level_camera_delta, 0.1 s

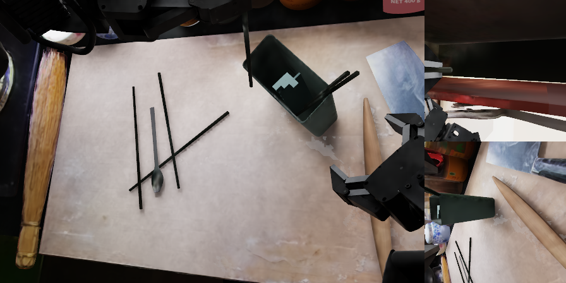R -25 561 140, -48 64 59, -77 1 -64, 81. L -116 348 246, 96 26 -10, -9 -3 -100, 6. Camera 735, -36 89 27, 93 37 0

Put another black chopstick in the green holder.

R500500500500500500501 L535496493500501501494
